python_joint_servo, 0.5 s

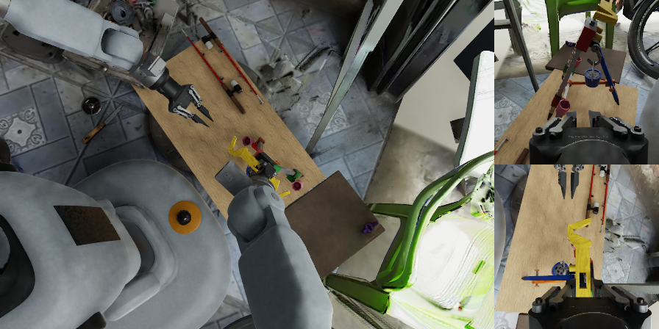R joints 54 53 -108 122 61 -30 -7, 418 -41 468, 30 34 -89, 93 13 35, 22. L joints -24 -19 104 -103 -57 -10 22, 399 164 361, 28 -73 -62, -93 -36 0, 19. Camera 279 -181 1424, 13 17 -98, 81 -58 0
right.servo_j([0.940, 0.930, -1.882, 2.126, 1.057, -0.522, -0.119])
right.gripper.move(0.022)
left.servo_j([-0.416, -0.330, 1.823, -1.801, -1.000, -0.174, 0.383])
left.gripper.move(0.019)

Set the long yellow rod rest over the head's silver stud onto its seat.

right.servo_j([0.981, 1.016, -1.961, 2.140, 1.081, -0.465, -0.066])
right.gripper.move(0.000)
left.gripper.move(0.020)
